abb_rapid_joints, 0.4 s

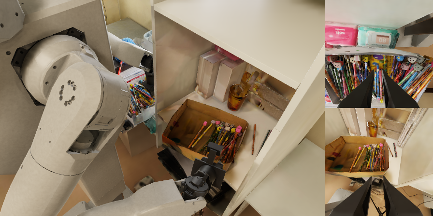R joints 46 2 -34 134 2 -22 44, 287 -379 342, 85 18 -50, 25 -96 9, 26. L joints 54 47 -90 -96 3 45 52, 486 150 183, -1 -8 -100, -100 4 1, 19. Camera -124 -527 1053, 48 48 -73, 70 -71 0
T_ROB_R: MoveAbsJ [45.8,1.6,-34.2,133.9,1.8,-22.3,44.1], vmax, fine, tool0;
T_ROB_R: g_MoveTo 25.9;
T_ROB_L: MoveAbsJ [54.1,47.0,-90.2,-96.1,2.8,44.9,51.9], vmax, fine, tool0;
T_ROB_L: g_MoveTo 19.3;

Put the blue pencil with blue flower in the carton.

T_ROB_R: g_MoveTo 27.4;
T_ROB_L: MoveAbsJ [53.7,46.0,-90.7,-94.5,2.3,43.5,51.5], vmax, fine, tool0;
T_ROB_L: g_MoveTo 18.7;
